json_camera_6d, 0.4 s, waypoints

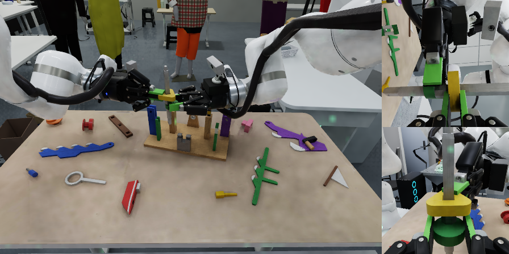R -57 -70 627, -96 16 -24, -28 -61 74, 40. L -90 -91 608, 97 17 -17, 3 -79 -61, 14. Camera 557, 2 -79 -61
{"right": {"position": [-0.057, -0.070, 0.627], "rotation": [0.028, -0.777, -0.629, -0.282, -0.609, 0.741], "gripper": 0.040}, "left": {"position": [-0.090, -0.091, 0.608], "rotation": [0.240, -0.590, 0.771, 0.033, -0.788, -0.614], "gripper": 0.014}}

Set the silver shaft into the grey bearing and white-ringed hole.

{"right": {"position": [-0.057, -0.070, 0.628], "rotation": [0.028, -0.777, -0.629, -0.282, -0.610, 0.741], "gripper": 0.000}, "left": {"position": [-0.090, -0.084, 0.615], "rotation": [0.240, -0.593, 0.769, 0.031, -0.787, -0.616], "gripper": 0.000}}
